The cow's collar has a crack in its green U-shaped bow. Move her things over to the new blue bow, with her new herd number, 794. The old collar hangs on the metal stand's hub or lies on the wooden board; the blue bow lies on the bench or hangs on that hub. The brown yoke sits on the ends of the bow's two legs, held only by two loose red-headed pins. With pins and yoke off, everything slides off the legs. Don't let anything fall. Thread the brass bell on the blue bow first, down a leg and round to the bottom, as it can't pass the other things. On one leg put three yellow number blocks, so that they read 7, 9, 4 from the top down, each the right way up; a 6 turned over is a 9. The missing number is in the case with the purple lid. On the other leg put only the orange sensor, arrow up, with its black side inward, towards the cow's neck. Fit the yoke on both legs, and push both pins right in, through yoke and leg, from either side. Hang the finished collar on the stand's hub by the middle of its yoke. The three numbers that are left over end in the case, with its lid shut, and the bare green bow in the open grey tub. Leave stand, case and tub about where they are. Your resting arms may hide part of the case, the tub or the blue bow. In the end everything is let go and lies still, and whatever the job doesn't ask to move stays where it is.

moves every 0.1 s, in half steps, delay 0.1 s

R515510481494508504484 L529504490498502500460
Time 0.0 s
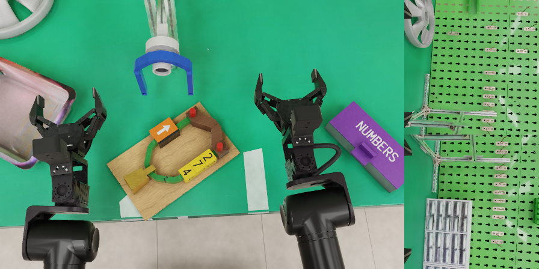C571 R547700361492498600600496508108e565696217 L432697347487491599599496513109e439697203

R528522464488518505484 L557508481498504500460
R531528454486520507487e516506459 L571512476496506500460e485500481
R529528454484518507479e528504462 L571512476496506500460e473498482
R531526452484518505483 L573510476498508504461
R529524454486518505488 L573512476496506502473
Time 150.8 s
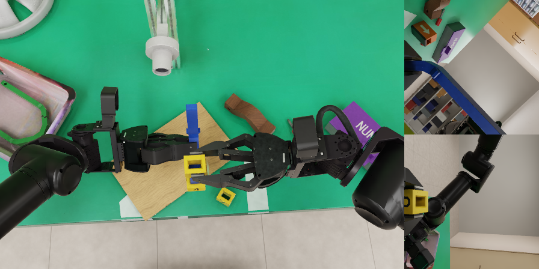C571 R498665294401510493493501600030e618659238 L500706316600500506504430429012e409659249

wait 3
R500530498500502500490
R500560498
R498564498
R498562498
R498566498
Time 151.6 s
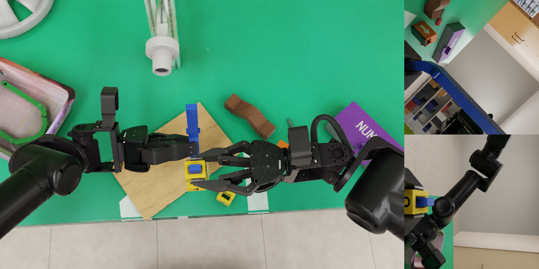C571 R498674294401510494494500600030e617662236 L500706316600500506504430429012e409659249

R500562498
R500538498
R500522500
R500512500500500500518
R500506498500500500518
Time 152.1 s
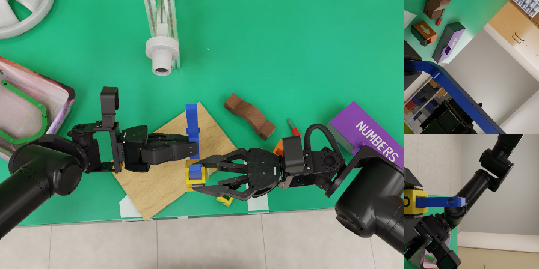C571 R498685294401510494494501600031e614666235 L500706316600500506504430429012e409659249

R500500498500500500515
R500500500500500500505
hold
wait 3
R530500502
R560500503500502498500
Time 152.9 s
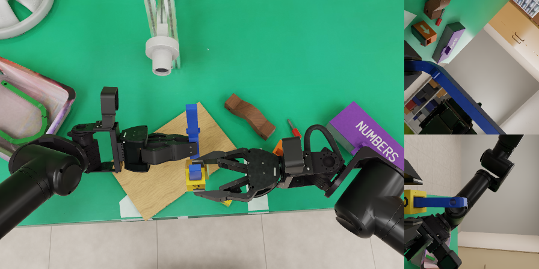C571 R498685293401509494494500600046e615666235 L500706316600500506504430429012e409659249

R580502509498504496500
R552502505
R534530502499512490500
R532556498495520482500
R530554494495516482500
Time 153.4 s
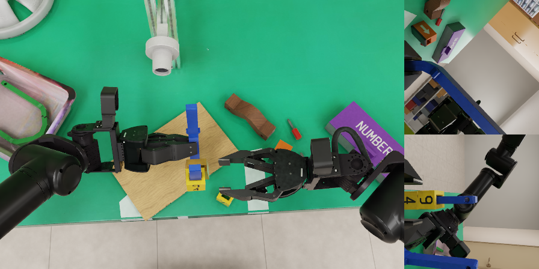C571 R510688295401514500500502600046e621661230 L500706316600500506504430429012e409659249

R521556491495516482500
R516566493493520478500
R513554489493514484500
R515552491495516484500e507500480
R516566495495522478500
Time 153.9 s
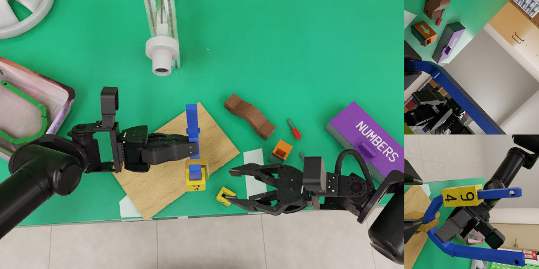C571 R515702294406531514516505599046e625658225 L500706316600500506504430429012e409659249

R513552491495516484500
R513550491495514484500
R516564493495520480500
R513552491495514484500
R511550489495514484500
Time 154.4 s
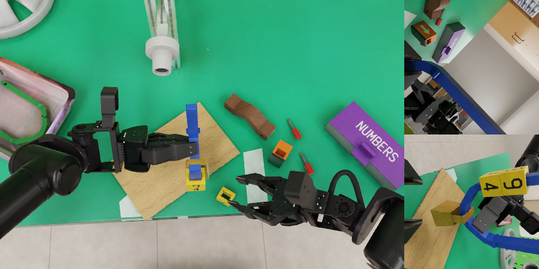C571 R518717293416546528534504594046e626658222 L500706316600500506504430429012e409659249

R512552495495518482500
R507550488495514486500
R500526492496508494500
R502522494496506494500
R504526496496508492500
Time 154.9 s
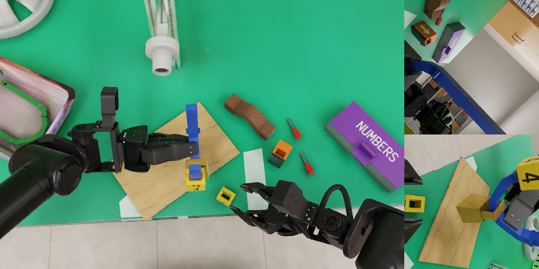C571 R521727292426557536545502589046e625660221 L500706316600500506504430429012e409659249

R502526494498508492500
R500520494498506494500
R500516494498504496500
R500514496498504496500
R502516496498504496500
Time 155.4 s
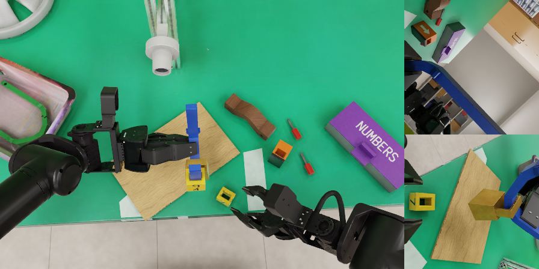C571 R523733292432562539550500587046e624662221 L500706316600500506504430429012e409659249

R500514496498504496500
R502514496498504496500
R500508498
R498502498
hold
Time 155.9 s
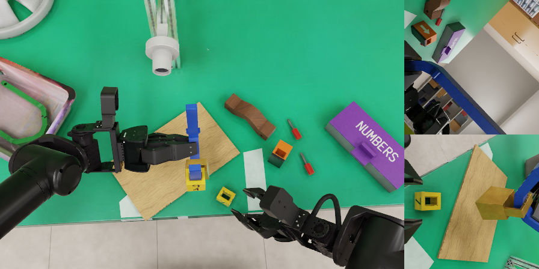C571 R523735291435564541552499585046e623664222 L500706316600500506504430429012e409659249

hold
R479520511
R459538522
R453538523
R467524518
R479518515
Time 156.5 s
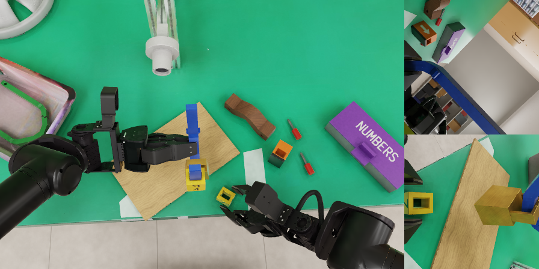C571 R517741295435564540552500585046e617670224 L500706316600500506504430429012e409659249

R490510507498500500470
R494502502498498500470
R500498502500500500478
R500500502500500500487
R500500502500500500487
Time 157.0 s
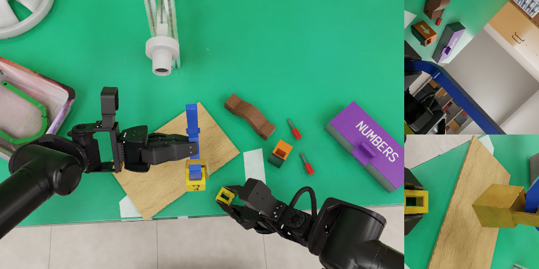C571 R515743296435565540552500585030e615671226 L500706316600500506504430429012e409659249

R500500500500500500487
R502454500
R504408500500496500490
R511378511504490500490
R519380511504484500490
R524382509504482500490
R527382512504482500490
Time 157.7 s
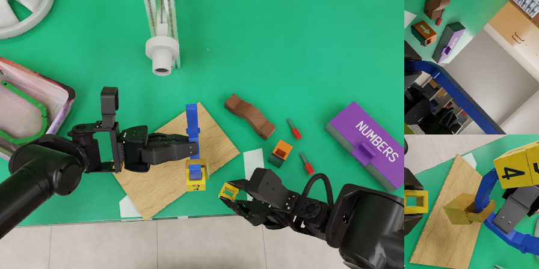C571 R516721295431565533545502589030e621662228 L500706316600500506504430429012e409659249

R527380512504482498490
R527380512506484498490
R521380511506484500490e518452509
R522382509504482500490e513458511
R514380509504480500490
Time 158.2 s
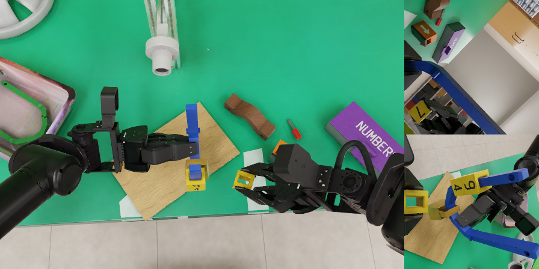C571 R521693294426565521529502596030e627648232 L500706316600500506504430429012e409659249

R509378511504480500490
R489380509504476500490
R471382508506474500490
R448412505506476502490
R434442504506478502490
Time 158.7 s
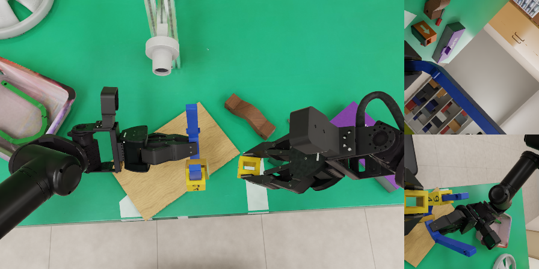C571 R519667294424565505508502600030e624641241 L500706316600500506504430429012e409659249

R434464498502480500490
R454474497500488500490
R462486500500494500490
R464494498500496500490
R464494496
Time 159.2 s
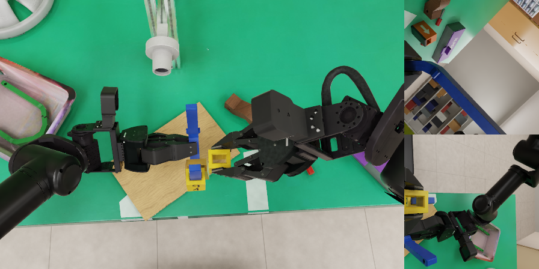C571 R506660294424564497497501600030e615641253 L500706316600500506504430429012e409659249

R470494498500496500490
R476496499
R482498499
R484498499
R484498499
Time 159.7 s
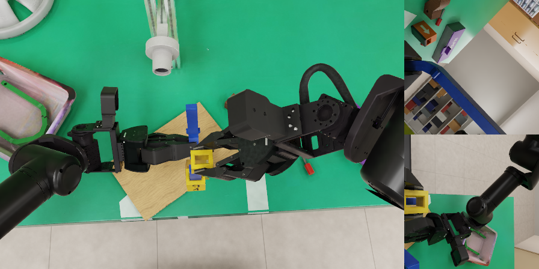C571 R500659294424564495495501600030e609642258 L500706316600500506504430429012e409659249

R484498499500498502490
R484498499
R492498500
hold
hold
